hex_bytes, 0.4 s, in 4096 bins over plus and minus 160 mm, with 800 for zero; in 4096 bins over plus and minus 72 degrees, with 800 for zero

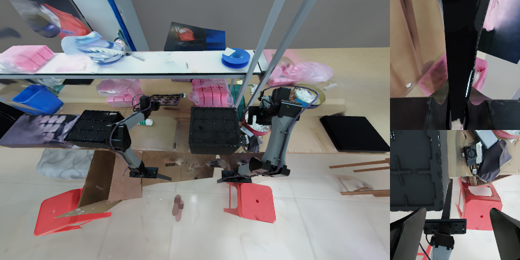R 343 571 339, 4 89 46, 100 -1 -6, 86. L -344 725 651, -3 53 85, 3 -85 53, 9. Camera 1740, -3 88 46, 100 4 0

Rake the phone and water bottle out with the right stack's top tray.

80080080080080080000261D6DEBF1872802819FFF
